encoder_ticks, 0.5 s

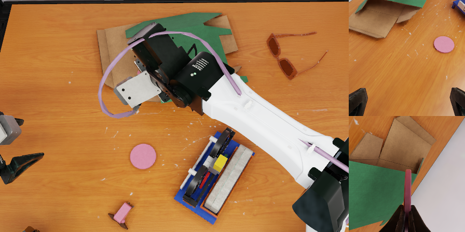R joints 47 112 106 -44 14 -87, 382 52 216, 60 30 -74, 54 52 66, 6. L joints 38 69 58 -78 52 94, 223 309 195, 49 -61 -62, -81 -59 -7, 84. Camera -7 -6 850, 40 2 -92, 0 -100 -2
2583,3320,3254,1548,2205,1055,6,2484,2829,2706,1159,2640,3113,84

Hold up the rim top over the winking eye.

2516,3207,3177,1372,2109,974,0,2326,2843,2591,1311,2790,3115,75
